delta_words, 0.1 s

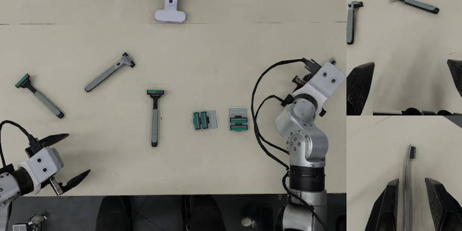R 315 800 229, 51 59 63, 78 -1 -62, 29. L -208 783 66, 68 57 46, 51 8 -85, 82. Camera 852, 0 98 19, 100 0 0

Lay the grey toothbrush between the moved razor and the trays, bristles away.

R left 3 down 23 away 1 tipaway 0 open 1 L right 0
